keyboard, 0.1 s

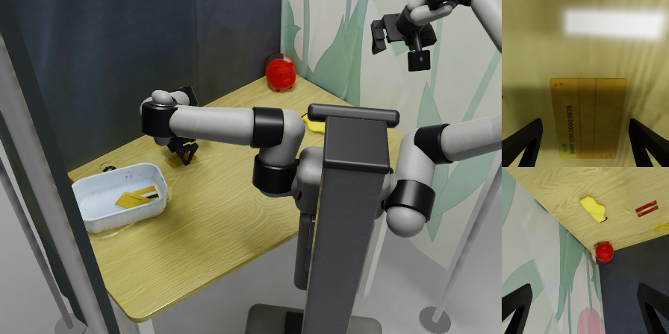R 332 591 1068, -11 87 49, -98 -1 -20, 89. L -216 1019 1179, 0 100 1, 61 1 -79, 73. Base. Camera 1031, 0 67 74, 100 0 0

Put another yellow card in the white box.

L> f1 x2
